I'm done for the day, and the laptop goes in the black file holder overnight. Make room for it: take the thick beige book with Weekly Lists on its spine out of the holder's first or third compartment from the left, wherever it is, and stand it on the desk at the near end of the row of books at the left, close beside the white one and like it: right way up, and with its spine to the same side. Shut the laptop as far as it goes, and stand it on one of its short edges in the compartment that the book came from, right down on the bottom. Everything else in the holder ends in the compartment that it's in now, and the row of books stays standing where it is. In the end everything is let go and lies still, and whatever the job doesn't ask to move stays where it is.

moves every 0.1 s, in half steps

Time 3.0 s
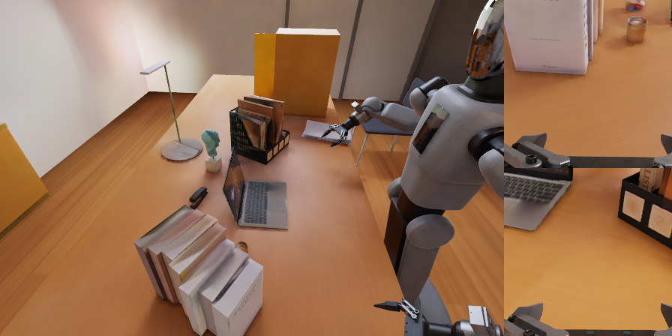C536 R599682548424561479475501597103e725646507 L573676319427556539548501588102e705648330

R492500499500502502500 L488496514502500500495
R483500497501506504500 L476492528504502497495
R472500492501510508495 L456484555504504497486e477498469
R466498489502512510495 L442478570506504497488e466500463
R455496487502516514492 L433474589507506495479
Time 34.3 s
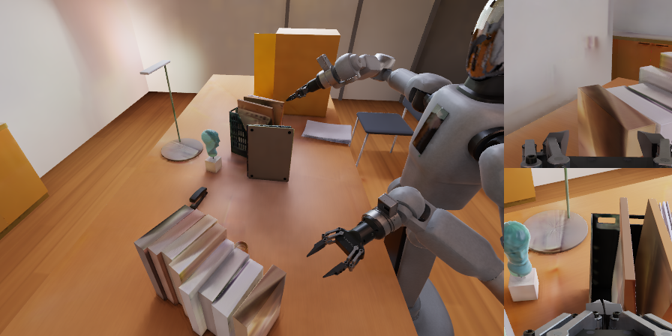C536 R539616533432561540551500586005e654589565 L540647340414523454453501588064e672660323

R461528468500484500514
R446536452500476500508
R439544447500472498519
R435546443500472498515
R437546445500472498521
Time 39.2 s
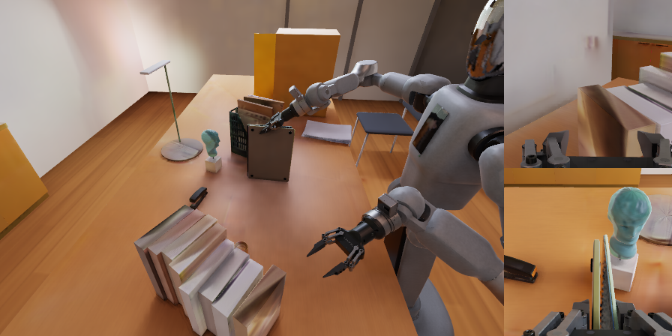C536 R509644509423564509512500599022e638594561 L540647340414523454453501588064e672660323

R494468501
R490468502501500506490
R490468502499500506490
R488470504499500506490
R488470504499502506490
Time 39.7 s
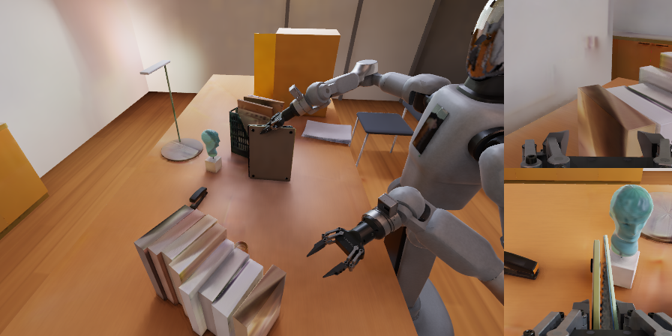C536 R510644509424564509511499599022e638594561 L540647340414523454453501588064e672660323

R488470504501502508490
R490476502
R496488499
R500494498
R500496498
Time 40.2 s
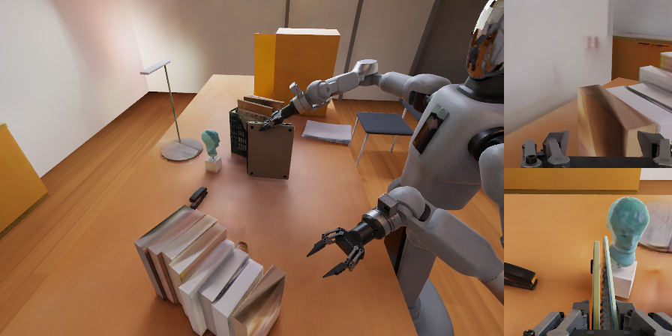C536 R508641509422562510512499599022e638593561 L540647340414523454453501588064e672660323

hold
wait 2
R500490500
R502480500
R508468501
R513464504
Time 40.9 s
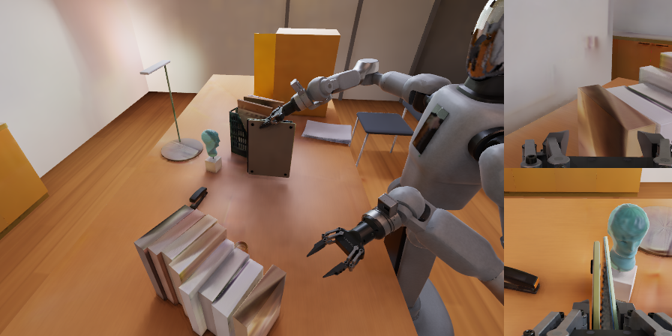C536 R509636509422562510512500599022e638592561 L540647340414523454453501588064e672660323

R524466514500508500490
R536470521500514500490
R550472525500516500490
R557470528500518500490
R562466533500520500490
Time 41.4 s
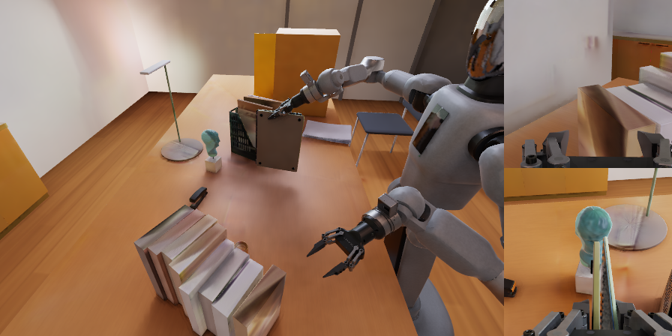C536 R521628516424562521526500596022e644590563 L540647340414523454453501588064e672660323

R564464533500522500490
R564464533500520500490
R561466531500520500490
R553470528502518500490
R546474523502514500490
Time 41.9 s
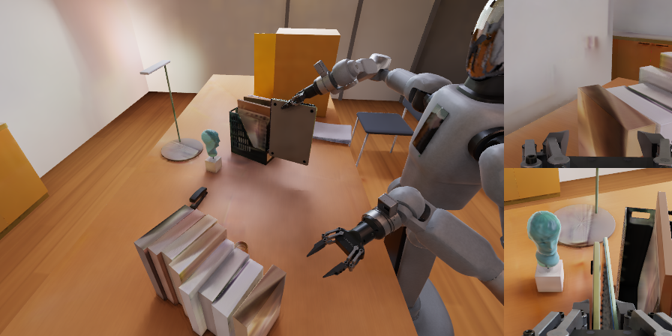C536 R536619524429562535544500590022e650588564 L540647340414523454453501588064e672660323

R536482525500512500490
R527486530500512500490
R515492534502510498490e519486503
R507496535502508498490e519486503
R505500532
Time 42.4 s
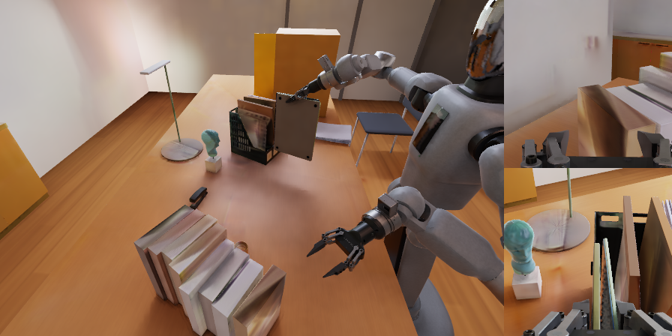C536 R540615531432561541552500585022e654586565 L540647340414523454453501588064e672660323

R504504526500504498490
R502506514
R501508506
R500508502
R500508502
R500508502
R500508502
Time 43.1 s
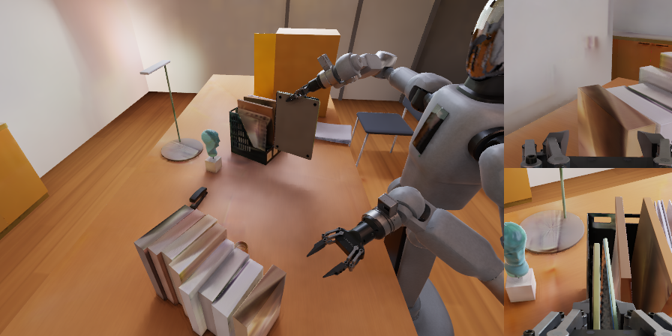C536 R541615534433562542553500585022e656586565 L540647340414523454453501588064e672660323

R500506502
hold
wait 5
R491500505
R482498513502500502490
R465496524
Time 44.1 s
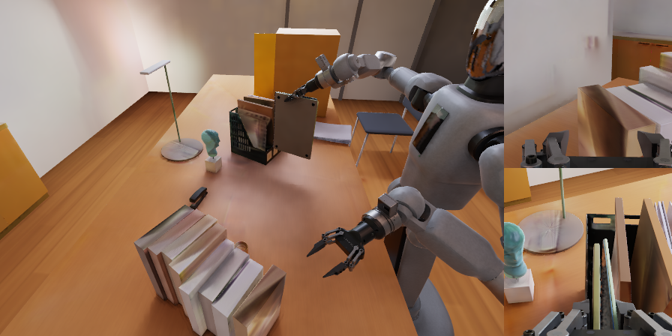C536 R538616536433561542553500585022e655586565 L540647340414523454453501588064e672660323

R452494530503500504490
R436494542
R427498552
R418500559
R414500560
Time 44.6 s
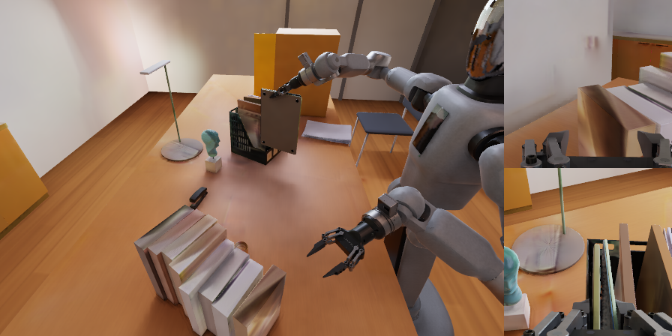C536 R520615547432560542552500585022e648586563 L540647340414523454453501588064e672660323

R412498562
R412498562
R416498561
R418498559
R427498552
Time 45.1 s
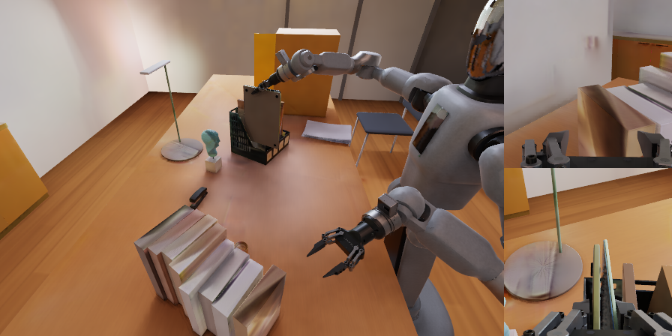C536 R499616561432560542552499585022e636585560 L540647340414523454453501588064e672660323

R434496547
R447496537
R454496531
R469510519
R479520511
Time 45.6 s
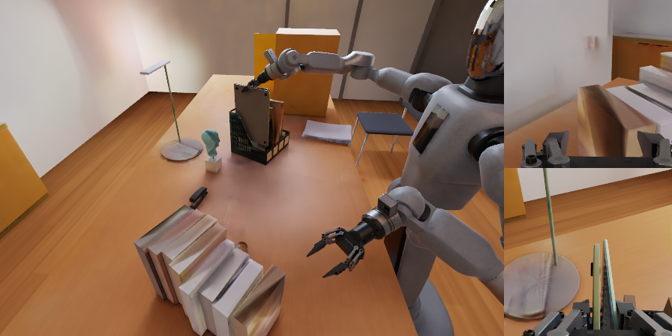C536 R488618569433560543553499585022e628585556 L540647340414523454453501588064e672660323

R490542504e498496498
R496552499e502500502
R500560498
R498562498
R500558498
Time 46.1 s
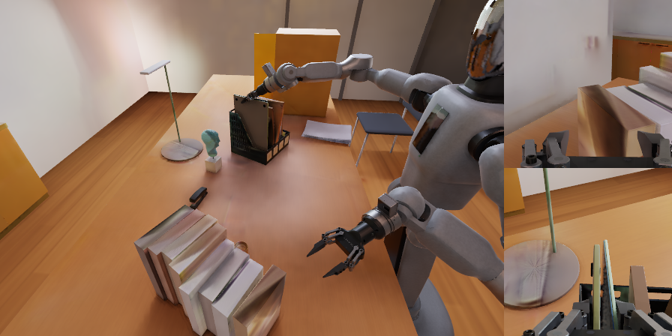C536 R487633569433561543553499585022e627587556 L540647340414523454453501588064e672660323

R500550500
R498532500
R498522500
R498514500
R498512500
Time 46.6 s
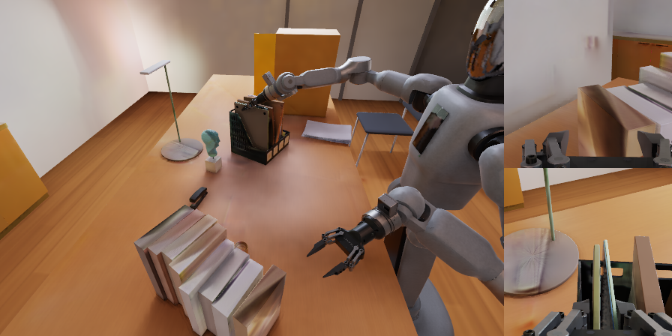C536 R488642569433561542553499585022e627590556 L540647340414523454453501588064e672660323

R496508501
R496508501
R498506498
R499506496
R499508496
R499508496
R499508496
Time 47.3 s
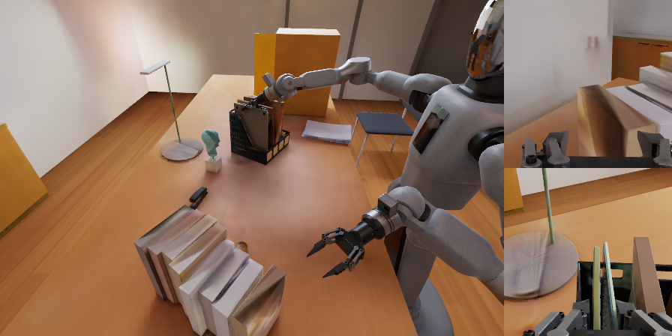C536 R487642570432559543553500585022e627590556 L540647340414523454453501588064e672660323

R501508496
R502506498
R502506498
R502506498
R502506498
R502506498500500500514
R502506498500500500513
R502506500500500498511
hold
